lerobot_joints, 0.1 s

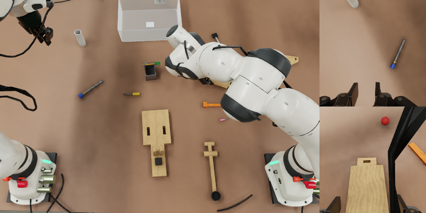R joints 75 52 -40 -97 9 106 147, 443 -273 33, -19 -64 -75, -92 37 -9, 84. L joints -41 -25 25 -136 12 114 5, 426 446 332, 0 -1 -100, -42 -91 1, 30. Camera -239 -15 1154, 42 1 -91, 0 -100 -1
{"right_j1.pos": 75.0, "right_j2.pos": 52.0, "right_j3.pos": -39.9, "right_j4.pos": -97.4, "right_j5.pos": 8.9, "right_j6.pos": 105.6, "right_j7.pos": 147.5, "right_grip.pos": 95, "left_j1.pos": -40.6, "left_j2.pos": -25.3, "left_j3.pos": 25.5, "left_j4.pos": -135.7, "left_j5.pos": 12.4, "left_j6.pos": 114.1, "left_j7.pos": 5.4, "left_grip.pos": 34}

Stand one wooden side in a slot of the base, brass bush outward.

{"right_j1.pos": 75.7, "right_j2.pos": 52.4, "right_j3.pos": -40.2, "right_j4.pos": -99.3, "right_j5.pos": 8.7, "right_j6.pos": 108.7, "right_j7.pos": 147.5, "right_grip.pos": 95, "left_j1.pos": -40.6, "left_j2.pos": -25.3, "left_j3.pos": 25.5, "left_j4.pos": -135.7, "left_j5.pos": 12.4, "left_j6.pos": 114.1, "left_j7.pos": 5.4, "left_grip.pos": 34}
